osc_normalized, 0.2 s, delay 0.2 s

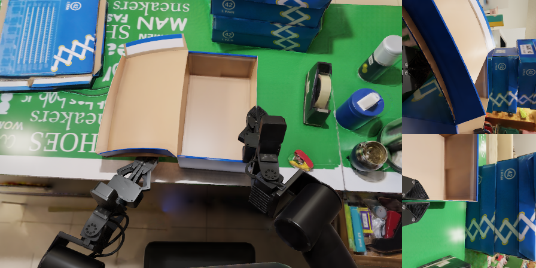R 472 -140 107, 88 -4 -47, -5 -100 0, 3. L 379 130 54, 88 -44 -19, -44 -90 1, 0. Camera 161 -2 797, 34 1 -94, 3 -100 0

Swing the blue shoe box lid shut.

[0.000, 0.000, 0.000, 0.000, 0.000, 0.000, 1.00, 0.008, 0.051, 0.050, 0.003, 0.001, -0.024, 1.00]
